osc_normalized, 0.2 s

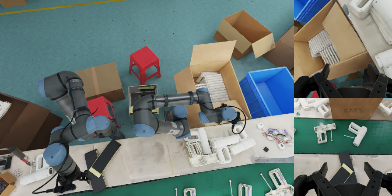R 378 -368 1157, 46 -1 -89, 2 -100 2, 88. L 75 577 1006, -24 32 -91, 80 -47 -38, 88. Camera 324 -2 2049, -40 6 -92, 14 99 0

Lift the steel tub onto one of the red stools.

[0.000, 0.000, 0.000, 0.000, 0.000, 0.000, -1.00, -0.522, -0.144, -0.159, -0.014, 0.218, 0.440, -1.00]
